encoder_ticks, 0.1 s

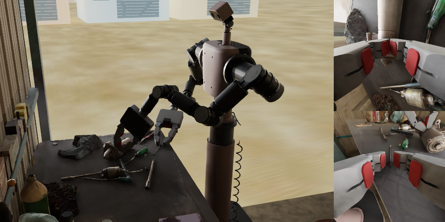R joints -120 59 -143 113 -34 -4 -155, 335 -55 20, 47 79 -38, 86 -51 0, 26. L joints -130 -105 148 -70 -16 69 69, 576 16 54, 42 -40 -82, -59 56 -58, 11. Torso joints 90. Base. Camera 753 1658 856, -24 -91 -34, -97 26 0
682,2721,421,3331,1662,2000,283,26,569,848,3729,1256,1868,2838,2837,11,90,0,0,2048

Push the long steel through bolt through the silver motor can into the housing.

678,2716,422,3336,1662,1998,283,26,569,848,3729,1256,1868,2838,2837,11,90,0,0,2048
